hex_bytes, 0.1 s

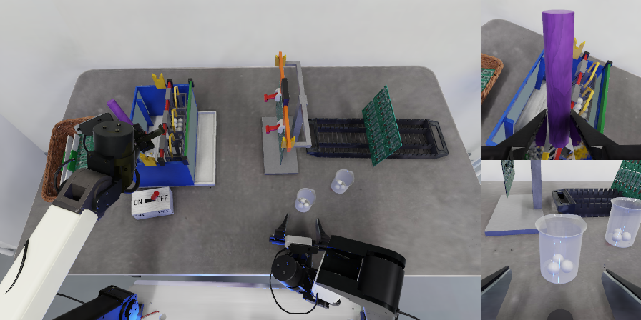R 156 822 254, 18 19 97, 98 0 -18, 78. L -255 564 379, -16 52 84, 92 -24 32, 18. Camera 870, -2 88 48, 100 2 0

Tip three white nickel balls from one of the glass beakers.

80080080080080080026A8548A88107A188E893FF3
